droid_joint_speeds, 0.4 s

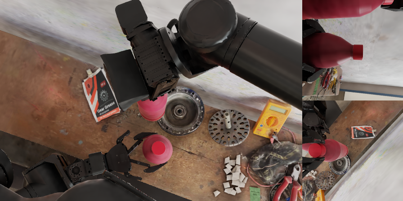R joints -96 -5 100 -89 -171 55 -71, 307 96 341, 0 0 -100, 77 -64 0, 30. L joints 47 19 -20 -106 -3 -31 -17, 211 17 185, 70 -72 -2, -72 -70 0, 68. Camera 166 21 982, 18 10 -98, 48 -88 0

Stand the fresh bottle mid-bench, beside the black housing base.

[0.00, 0.00, 0.00, 0.00, 0.00, 0.00, 0.00, 1.00, -0.27, 0.01, -0.18, 0.46, -0.01, -0.21, 0.11, 0.74]
